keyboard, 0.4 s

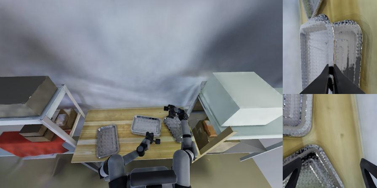R 274 1009 664, -45 83 33, 13 -31 94, 90. L 108 1088 466, 45 55 70, -9 81 -58, 6. Camera 1164, 0 73 68, 100 0 0

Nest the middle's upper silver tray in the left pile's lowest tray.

R> a1 r1 L> x6
